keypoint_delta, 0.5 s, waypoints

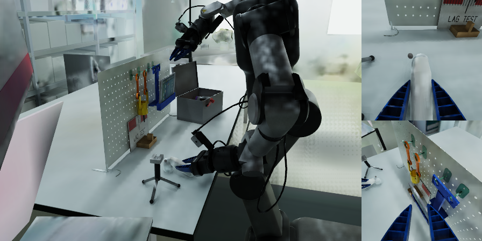R -32 220 1437, -60 57 -56, -69 -1 73, 24. L 0 541 1006, -81 36 45, 44 -11 89, 32. Camera 575, 0 34 94, 100 0 0

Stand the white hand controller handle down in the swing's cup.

R509508443555478452498487474 L491453499505491501529486562
